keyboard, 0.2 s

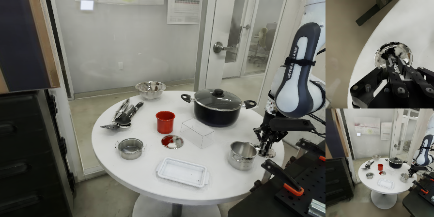R 436 496 644, 0 100 0, -100 0 2, 18. Camera 519, 1 45 89, 100 -2 0

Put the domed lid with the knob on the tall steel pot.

> a1 r24 s1 q1 x18
